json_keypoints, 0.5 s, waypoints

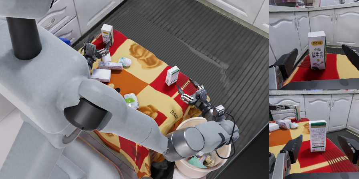R 507 -244 625, 36 93 -12, 93 -36 -1, 72. L 453 221 637, 94 32 -12, 32 -95 0, 83. Camera -207 -530 1810, 39 32 -86, 63 -78 0
{"right": {"points": [463.8, -354.9, 639.1, 463.7, -227.1, 625.6, 549.4, -260.1, 625.0]}, "left": {"points": [339.9, 182.5, 650.6, 469.4, 172.3, 637.0, 436.1, 269.8, 636.6]}}

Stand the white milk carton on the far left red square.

{"right": {"points": [464.1, -355.1, 639.2, 463.7, -227.3, 625.8, 549.6, -260.2, 625.1]}, "left": {"points": [338.4, 182.5, 651.6, 468.1, 172.0, 638.0, 434.2, 270.5, 637.7]}}
